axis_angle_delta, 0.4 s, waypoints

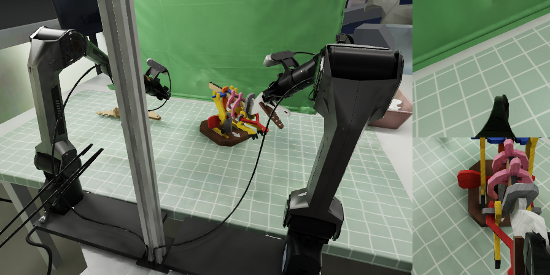R 358 -167 214, 45 60 -66, 81 -59 0, 8. L 491 239 131, 86 -11 -50, -29 -91 -29, 43. Camera -390 -207 531, 81 25 -54, 29 -96 0

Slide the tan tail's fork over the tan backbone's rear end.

right gripper: 0.5
left position: -1.7 5.2 0.5; rotation: 0.90 0.22 -0.38 28.0; gripper: 4.4
